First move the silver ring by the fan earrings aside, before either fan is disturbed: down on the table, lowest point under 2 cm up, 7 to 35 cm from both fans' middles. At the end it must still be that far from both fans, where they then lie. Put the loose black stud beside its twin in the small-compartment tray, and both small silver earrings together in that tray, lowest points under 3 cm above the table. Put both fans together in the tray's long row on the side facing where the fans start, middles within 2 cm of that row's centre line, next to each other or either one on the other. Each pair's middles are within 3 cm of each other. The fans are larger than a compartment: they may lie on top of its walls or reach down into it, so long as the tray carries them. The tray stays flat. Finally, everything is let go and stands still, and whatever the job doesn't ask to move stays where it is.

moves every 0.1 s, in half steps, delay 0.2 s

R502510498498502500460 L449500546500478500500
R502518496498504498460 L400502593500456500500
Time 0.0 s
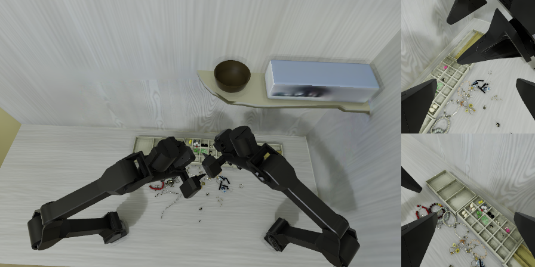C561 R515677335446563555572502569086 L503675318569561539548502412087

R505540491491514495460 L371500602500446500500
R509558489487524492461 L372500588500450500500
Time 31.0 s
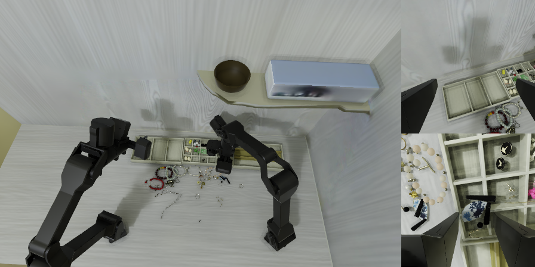C561 R533739349502600497522502597037 L449675346526561575594502466086

R506520419500514500500
R504524429500514500500
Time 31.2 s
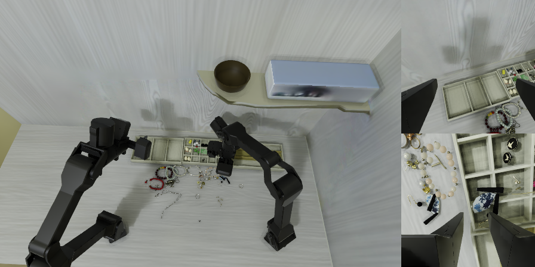C561 R534738341502600497527502596021 L449675346526561575594502466086

R506522451500510500500
R504516463500508500500
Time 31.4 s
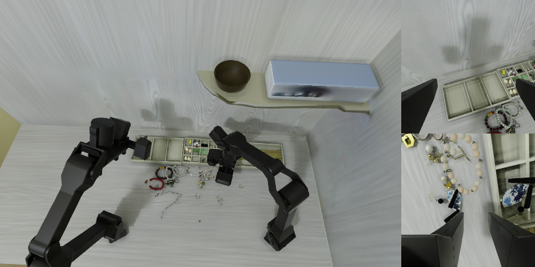C561 R534740334502600497532502595025 L449675346526561575594502466086

R502508484
R499502494
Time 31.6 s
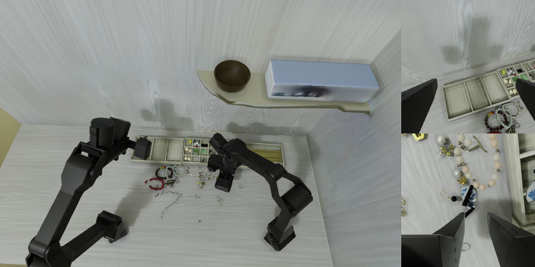C561 R535742330502600497534502594024 L449675346526561575594502466086

hold
hold
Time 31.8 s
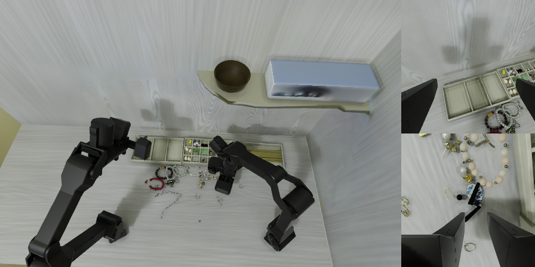C561 R535742329502600497536502593024 L449675346526561575594502466086

hold
R496510502
R490520501
R494526499
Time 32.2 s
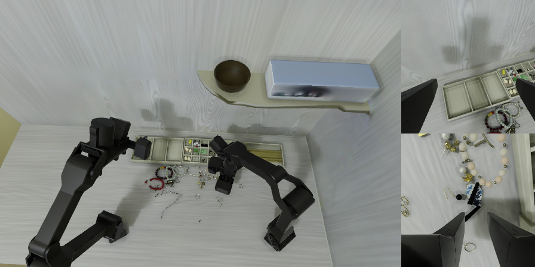C561 R535742329502600497536502593024 L449675346526561575594502466086

R500524498
R500520500
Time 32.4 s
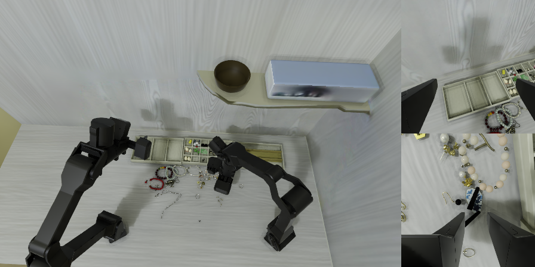C561 R534744329502600498535501594024 L449675346526561575594502466086

R502518500
R500510500500500500485
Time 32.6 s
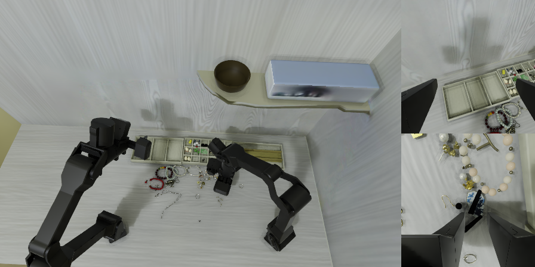C561 R534747329502600498535502594024 L449675346526561575594502466086

R500504498500500500485
R502504496498500500494
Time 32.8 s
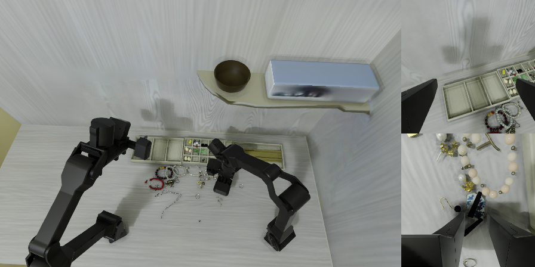C561 R534748330502600498535501594020 L449675346526561575594502466086

R502504496
R502504496
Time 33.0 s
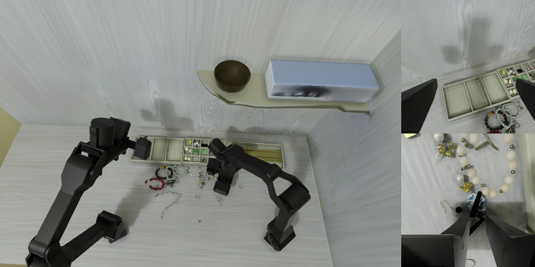C561 R534748330501600499535501594014 L449675346526561575594502466086

R502504496
R502490496498500498505
